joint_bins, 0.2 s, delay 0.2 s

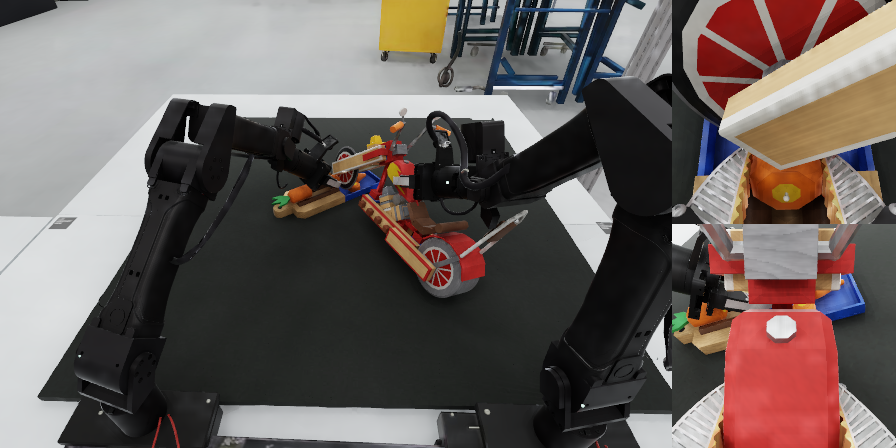R joints 13 99 48 22 -26 6, 431 -119 144, 68 58 -44, 50 -81 -30, 42. L joints -15 145 112 -14 29 30, 579 47 44, 44 -61 -66, -82 -57 -2, 31. Camera -195 -3 566, 75 4 -66, 4 -100 -1

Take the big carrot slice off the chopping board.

128 128 128 128 128 128 0 129 124 124 127 129 129 0
